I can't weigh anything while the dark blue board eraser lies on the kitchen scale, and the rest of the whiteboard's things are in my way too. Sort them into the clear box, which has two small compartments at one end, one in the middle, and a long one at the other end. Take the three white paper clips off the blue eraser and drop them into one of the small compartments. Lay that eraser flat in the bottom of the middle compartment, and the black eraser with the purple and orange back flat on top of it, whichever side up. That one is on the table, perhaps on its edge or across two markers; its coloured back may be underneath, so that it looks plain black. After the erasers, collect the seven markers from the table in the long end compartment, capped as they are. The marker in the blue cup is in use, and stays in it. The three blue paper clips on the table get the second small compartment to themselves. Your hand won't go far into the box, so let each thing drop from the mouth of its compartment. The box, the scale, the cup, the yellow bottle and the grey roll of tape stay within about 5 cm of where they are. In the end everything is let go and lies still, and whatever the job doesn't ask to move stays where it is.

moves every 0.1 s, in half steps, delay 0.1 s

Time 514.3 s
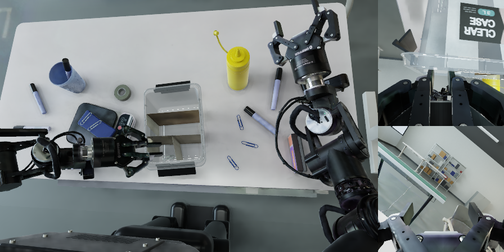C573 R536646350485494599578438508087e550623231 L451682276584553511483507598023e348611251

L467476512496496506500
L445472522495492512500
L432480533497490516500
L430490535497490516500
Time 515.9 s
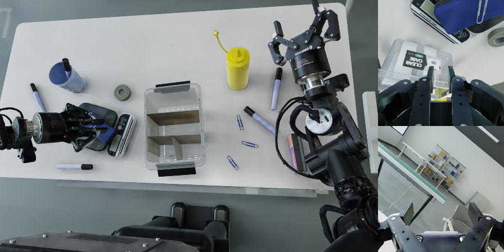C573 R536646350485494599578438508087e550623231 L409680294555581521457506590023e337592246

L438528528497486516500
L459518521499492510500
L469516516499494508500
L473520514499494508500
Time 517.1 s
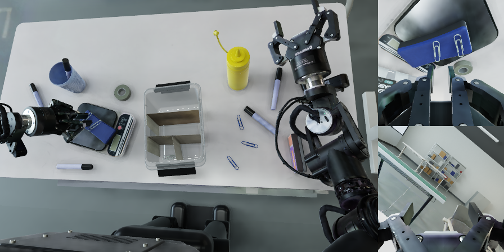C573 R536646350485494599578438508087e550623231 L392689302539589526445500584023e338593247

L494512500498498502500
L498506500
hold
hold
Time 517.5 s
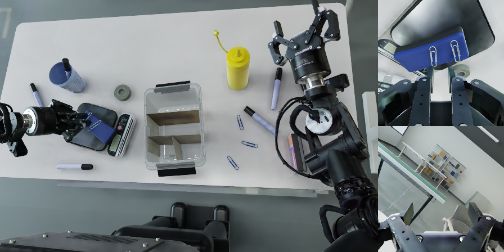C573 R536646350485494599578438508087e550623231 L391691302538589525445500583023e339594248

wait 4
L504512496
L506522494
L507524489
L505518492
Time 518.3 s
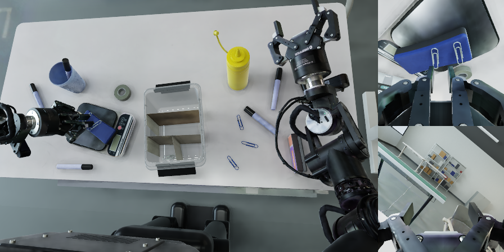C573 R536646350485494599578438508087e550623231 L392693302538589525444500583023e339595248

L504516494
L502516496
L502516494
L502512494
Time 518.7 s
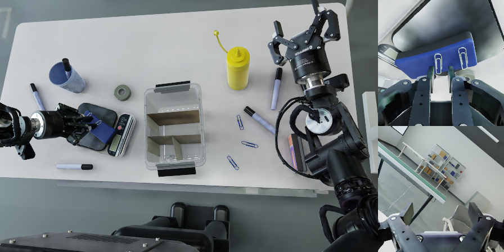C573 R536646350485494599578438508087e550623231 L393696301538589525444500583023e340597248

L502510496
L502510496
L500508496
L500504498
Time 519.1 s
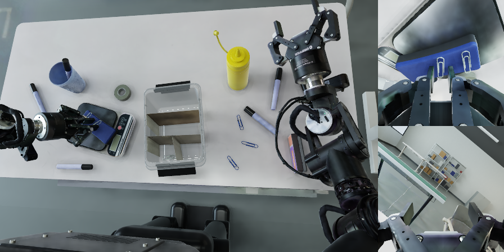C573 R536646350485494599578438508087e550623231 L394697301538589525444500583023e340598249

L500504498
L498504498
L498504496
L498504496
L498504496
L498504496
L498504496500500500477
L498504496500500500477
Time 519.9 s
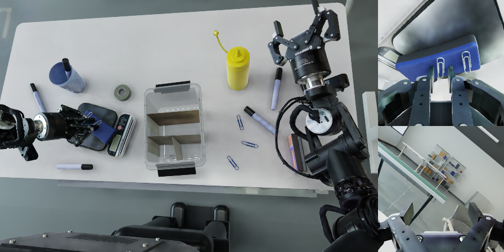C573 R536646350485494599578438508087e550623231 L394697301539589526444500583014e340598249

L496504494500500502486
L496504494498500502492
L496504494498500502492
L496504494498500502492
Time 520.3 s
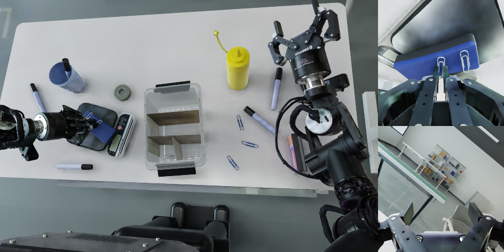C573 R536646350485494599578438508087e550623231 L394697301538589526444499583009e340598249

L498504494
L498504494
L496504496
L496504496
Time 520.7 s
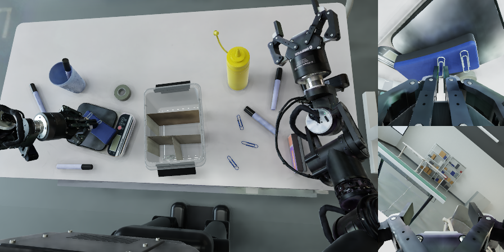C573 R536646350485494599578438508087e550623231 L394697301538589526444499583009e340598248

L498504496
L498504496
L498504496
L498504496
L498494494
L500484494500502500492
L517460491504502494492
L535440488505502490492
L557426478509504483492
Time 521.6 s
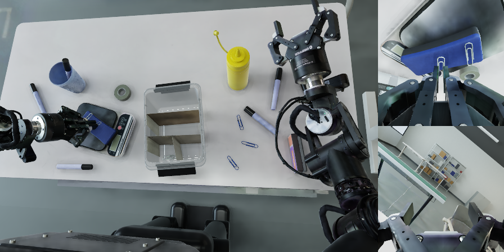C573 R536646350485494599578438508087e550623231 L398691298541587526446501584009e338595247

L570422473513504479492
L570440471511504481492
L562460472509504485492
L560470474509504485492
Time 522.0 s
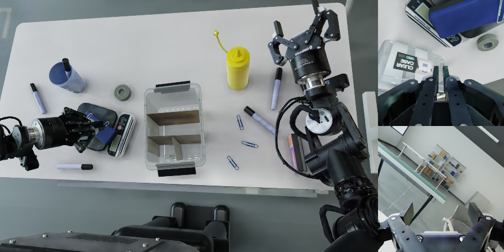C573 R536646350485494599578438508087e550623231 L412679293553579531448501586009e336593244

L564480472507504485492
L568490469507504485492
L572494469507504483492
L547498477505502490492
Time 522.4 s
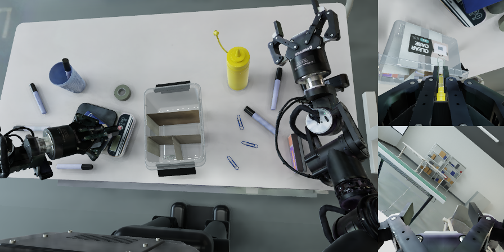C573 R536646350485494599578438508087e550623231 L425675288561571535450501587009e337597244

L547500477505502492492
L560500472507504487492
L574500463507506483492
L548502475503502490492
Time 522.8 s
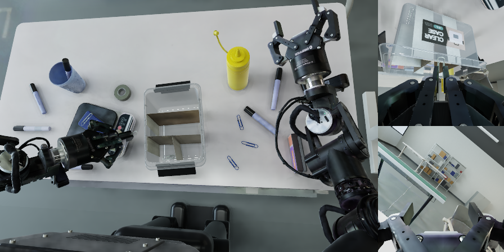C573 R536646350485494599578438508087e550623231 L435675284567564537452500588009e340603245

L548504475503502490492
L553506476505502490492
L552508472505504490492
L541506481503502492492
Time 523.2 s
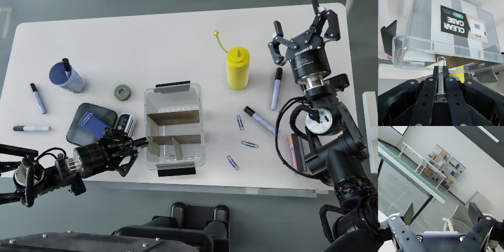C573 R536646350485494599578438508087e550623231 L445676280572558539453499588009e344610246

L529514486501502492492
L519518491504502494492
L513522491
L512516493502500496492
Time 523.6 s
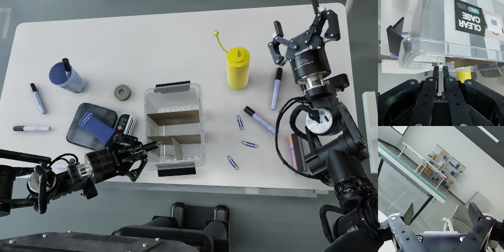C573 R536646350485494599578438508087e550623231 L449679278574555539454499589009e346615246

L510512493
L506512494
L504512498
L502514500
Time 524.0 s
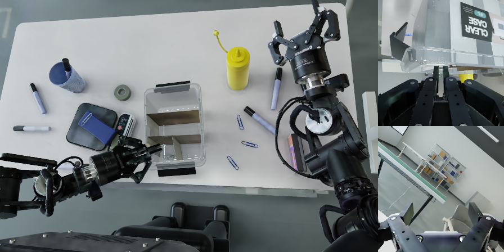C573 R536646350485494599578438508087e550623231 L451681278575553539454500589009e348618246

L500514498
L502506496
hold
hold
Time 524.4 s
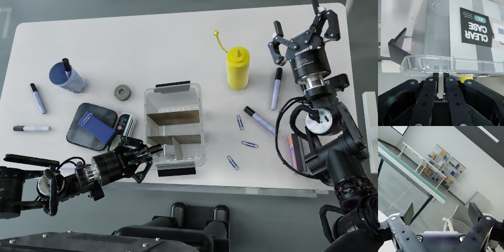C573 R536646350485494599578438508087e550623231 L451683277575553539454500589009e348618246

hold
L500500498500500500516
L500500498500500500516
L500500500500500500513
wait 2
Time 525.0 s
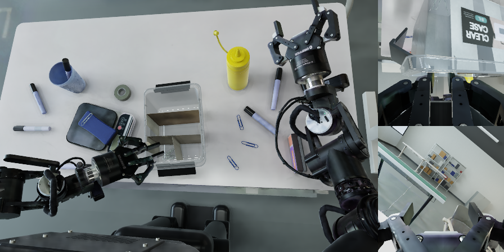C573 R536646350485494599578438508087e550623231 L451683277575553539454500589023e348619246

hold
hold
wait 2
L496492498
L492484499
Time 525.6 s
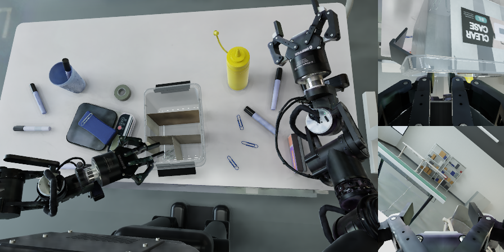C573 R536646350485494599578438508087e550623231 L451682277575553539454500589023e347617246

L467474510496498504500
L445468522494494506500
L434472533493492511500
L430484535491490513500
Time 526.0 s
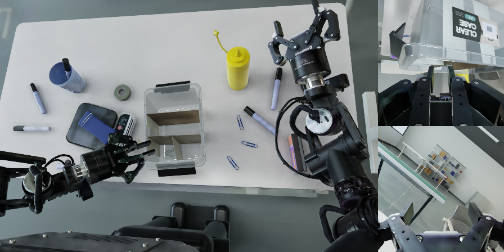C573 R536646350485494599578438508087e550623231 L442678279572558538452503588023e343611245

L431486541493490513500
L456490527497494508500
L456492527497494508500
L444494530491492509500
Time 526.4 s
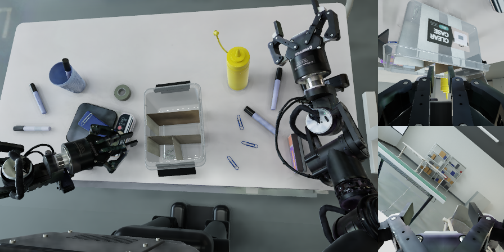C573 R536646350485494599578438508087e550623231 L432677284566565538447504585023e338603244

L429492541493490513500
L452494531497492508500
L452496529497492508500
L442498532493492511500
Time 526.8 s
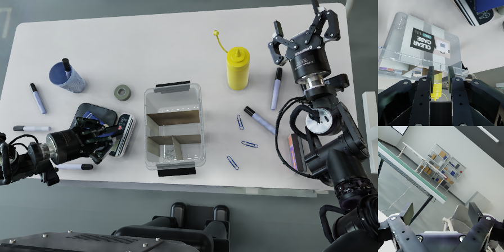C573 R536646350485494599578438508087e550623231 L422676289559571537443505582023e336597242

L429496541493490513500
L454496529497492508500
L452502529497492508500
L442510532493490511500
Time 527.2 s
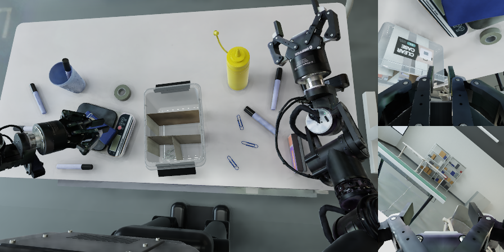C573 R536646350485494599578438508087e550623231 L411677294553577536438505579023e335593242

L431512541493486515500
L460506527497492508500
L462512525496494506500
L450524527495490510500
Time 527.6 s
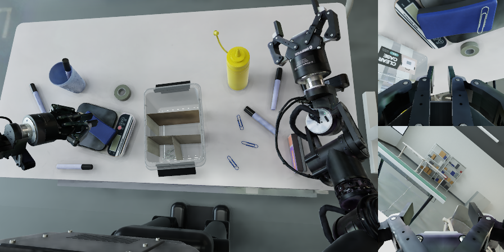C573 R536646350485494599578438508087e550623231 L401680300544582536433504574023e335591242

L442530530495488512500
L465520520496492506500
L471518516496494506500
L473520514496496506500
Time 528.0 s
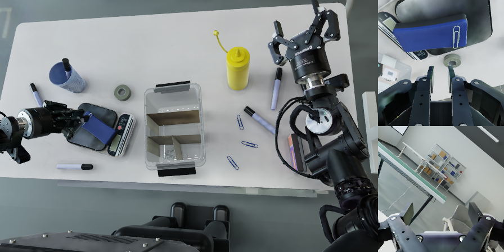C573 R536646350485494599578438508087e550623231 L391685304536586536428502570023e336592243

L475520514496496504500
L481516511498496504500
L485512509498496504500
L486510507
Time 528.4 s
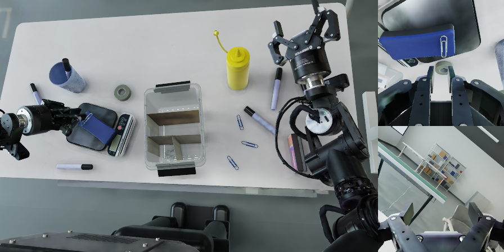C573 R536646350485494599578438508087e550623231 L387688307533588535426501567023e337593245

L488508507498498502500
L492508507
L492510505500498502500
L492512505
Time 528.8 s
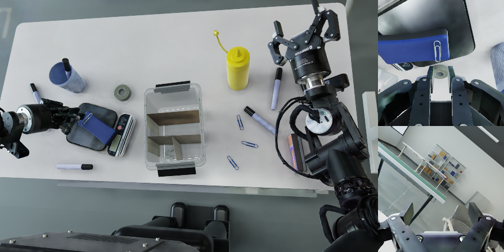C573 R536646350485494599578438508087e550623231 L385690308531589535425500567023e337594246

L492510503e507496510
L498506500e505494510
L500498504
L500496504
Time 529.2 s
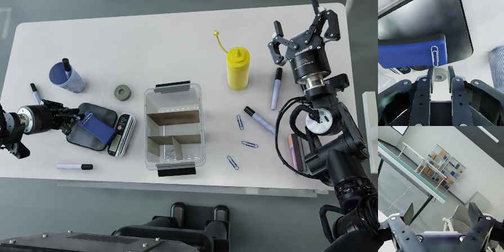C573 R536646350485494599578438508087e550623231 L384691308531589535425500566023e338594246

hold
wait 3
L504512498
L506520496498500500500
L507524491
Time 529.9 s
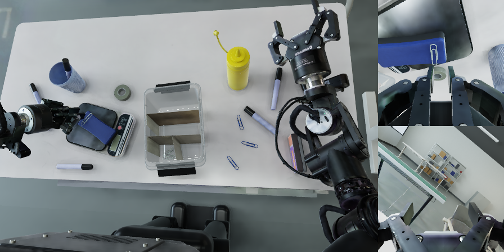C573 R536646350485494599578438508087e550623231 L385692308530589535425500566023e338594247

L506518494
L506516494
L504516494
L504518494
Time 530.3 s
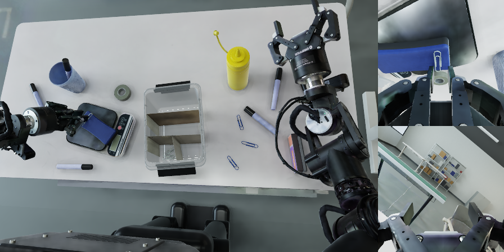C573 R536646350485494599578438508087e550623231 L386695307531589534425501566023e339596247

L502514496
L504510496
L504510496
L502508496
